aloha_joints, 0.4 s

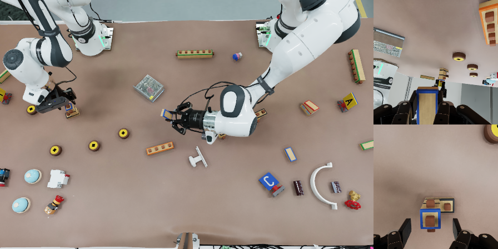R joints 0 -2 -5 -155 -1 154 -28, 407 -559 85, 1 -1 -100, 42 -91 1, 66. L joints -3 50 -44 -94 -51 139 -72, 501 -55 171, -27 -87 -42, 96 -23 -14, 31. Camera 861 37 1038, -35 -2 -94, -1 100 -2
[-0.045, 0.870, -0.760, -1.637, -0.885, 2.417, -1.253, 0.36, -0.002, -0.034, -0.080, -2.706, -0.011, 2.683, -0.484, 0.74]

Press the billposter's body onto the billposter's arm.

[-0.045, 0.870, -0.760, -1.637, -0.885, 2.417, -1.253, 0.00, 0.001, 0.021, -0.076, -2.709, 0.018, 2.740, -0.504, 0.74]
